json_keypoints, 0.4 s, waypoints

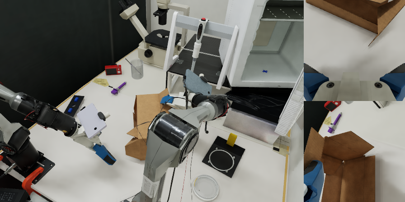R 411 -131 166, 35 78 -52, 44 -63 -64, 2. L 173 -6 54, 46 -43 -78, -53 -83 15, 0. Camera -208 -416 820, 63 35 -69, 48 -88 -1
{"right": {"points": [369.7, -224.0, 229.3, 406.3, -123.7, 173.6, 416.0, -137.4, 159.4]}, "left": {"points": [118.6, 46.0, 147.6, 168.0, -14.2, 55.8, 178.7, 2.5, 52.8]}}

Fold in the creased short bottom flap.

{"right": {"points": [370.6, -223.4, 230.7, 406.7, -124.2, 172.9, 415.5, -136.8, 160.1]}, "left": {"points": [120.9, 44.7, 153.1, 169.8, -17.1, 62.0, 180.5, -0.5, 58.8]}}
